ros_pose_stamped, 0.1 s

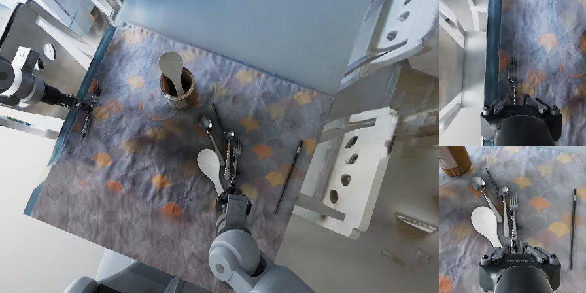R 417 -159 54, 41 10 -90, 24 -97 0, 20. L 483 350 28, 11 -29 -95, 5 -95 30, 18. Camera 419 -117 893, 12 5 -99, 36 -93 0
right_pose: {position: {x: 0.4174, y: -0.1593, z: 0.0537}, orientation: {x: -0.969, y: -0.118, z: -0.216, w: 0.027}}
right_gripper: {position: 0.0196}
left_pose: {position: {x: 0.4834, y: 0.3497, z: 0.0283}, orientation: {x: 0.987, y: 0.032, z: 0.048, w: 0.150}}
left_gripper: {position: 0.0175}

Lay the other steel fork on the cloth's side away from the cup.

right_pose: {position: {x: 0.4175, y: -0.1594, z: 0.0538}, orientation: {x: -0.969, y: -0.118, z: -0.216, w: 0.027}}
right_gripper: {position: 0.0203}
left_pose: {position: {x: 0.4817, y: 0.3495, z: 0.0607}, orientation: {x: 0.987, y: 0.032, z: 0.046, w: 0.150}}
left_gripper: {position: 0.0183}
